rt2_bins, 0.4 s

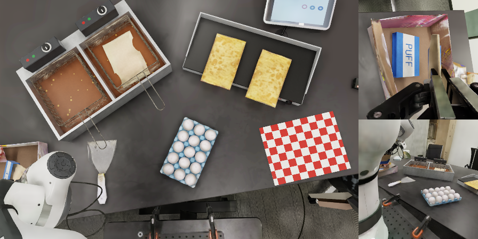R 336 545 220, -26 70 -67, 12 71 70, 10. Camera 451 -1 1072, 13 5 -99, 1 -100 -5

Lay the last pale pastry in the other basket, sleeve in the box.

0 130 134 131 116 130 128 255
